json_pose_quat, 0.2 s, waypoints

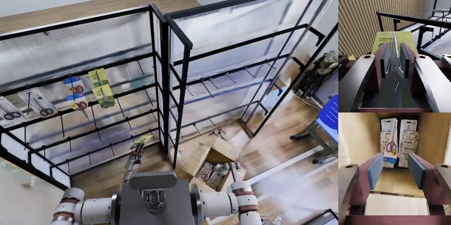R 324 -449 461, 18 -1 -98, -61 -79 -10, 38. L 392 107 891, 47 -43 77, 38 -69 -62, 17. Camera -124 -36 1995, 57 -4 -82, -5 -100 1
{"right": {"position": [0.324, -0.449, 0.461], "rotation": [0.024, -0.942, 0.324, -0.090], "gripper": 0.038}, "left": {"position": [0.392, 0.107, 0.891], "rotation": [0.265, -0.173, 0.290, -0.903], "gripper": 0.017}}

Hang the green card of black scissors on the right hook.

{"right": {"rotation": [0.023, -0.941, 0.324, -0.090], "gripper": 0.040}, "left": {"position": [0.406, 0.138, 0.945], "rotation": [0.240, -0.185, 0.188, -0.934], "gripper": 0.000}}
